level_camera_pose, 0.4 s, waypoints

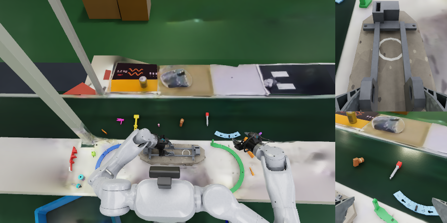R 375 1007 465, -30 59 75, 93 0 37, 82. L -6 1230 475, 70 71 -3, -4 -1 -100, 56. Camera 1317, -2 85 53, 100 2 0
R594752366470559575593500537082 L499808369570571497496499400056

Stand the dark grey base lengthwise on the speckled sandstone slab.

L498810369570572497496499400015
